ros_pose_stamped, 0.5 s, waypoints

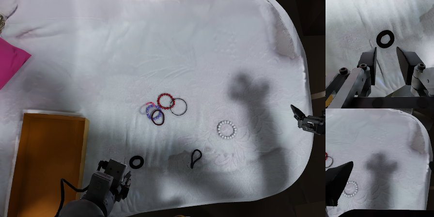R 420 -338 298, 79 21 -57, 25 -97 -1, 98. L 286 159 124, 50 -23 -83, -42 -91 0, 29. Camera 125 54 1104, 34 -2 -94, -5 -100 0
right_pose: {position: {x: 0.4200, y: -0.3383, z: 0.2984}, orientation: {x: -0.879, y: -0.111, z: -0.459, w: 0.064}}
right_gripper: {position: 0.0984}
left_pose: {position: {x: 0.2865, y: 0.1593, z: 0.1235}, orientation: {x: 0.935, y: -0.205, z: 0.283, w: 0.064}}
left_gripper: {position: 0.0293}

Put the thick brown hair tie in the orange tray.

left_pose: {position: {x: 0.3108, y: 0.1251, z: 0.0463}, orientation: {x: 0.941, y: -0.236, z: 0.235, w: 0.062}}
left_gripper: {position: 0.0280}
